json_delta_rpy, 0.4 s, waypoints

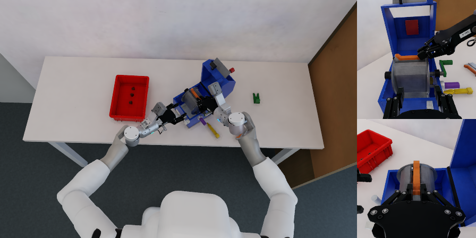R 616 -38 171, 68 54 -50, 59 -80 -5, 12. L 561 49 153, 61 -76 -21, -78 -63 0, 54. Camera 30 42 1267, 40 1 -92, 5 -100 1

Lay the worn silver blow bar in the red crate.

{"right": {"position": {"x": -1.8, "y": 1.7, "z": 20.6}, "rotation": {"roll": -0.6, "pitch": -0.3, "yaw": 0.1}, "grip": 0.00}, "left": {"position": {"x": 4.1, "y": -2.5, "z": 6.5}, "rotation": {"roll": -6.5, "pitch": 6.7, "yaw": 0.5}, "grip": 0.78}}
